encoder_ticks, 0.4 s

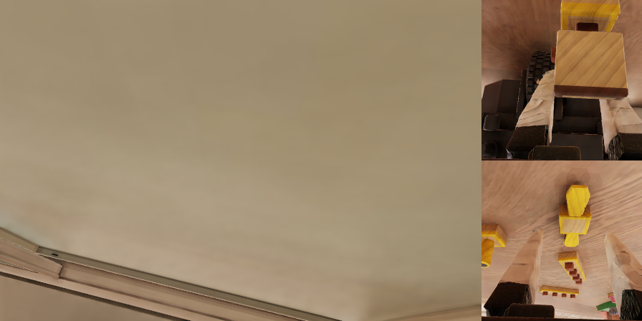R joints -57 162 -63 -60 69 98, 9 -626 53, 22 26 -94, -77 63 0, 50. L joints -62 142 -89 18 26 -63, -4 -52 140, -52 -2 -85, 3 -100 1, 31. Camera 521 97 952, -45 -9 -89, -19 98 0
1397,3894,1334,1365,2836,3160,50,1341,3665,1035,2256,2349,1336,31

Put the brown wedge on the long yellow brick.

1401,3895,1340,1350,2832,3169,49,1343,3674,1021,2266,2346,1340,0
